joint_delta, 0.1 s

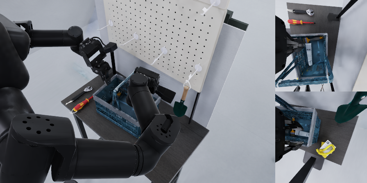R joints -55 -30 75 -91 -160 -41 -81, 476 -103 205, -4 9 -100, -96 -28 1, 45. L joints -55 39 -69 -81 138 46 60, 475 131 204, 12 -23 -96, 7 -97 24, 0. Camera 3 -508 1013, 49 45 -75, 67 -74 0

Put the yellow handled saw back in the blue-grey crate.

R498456513463500554503501
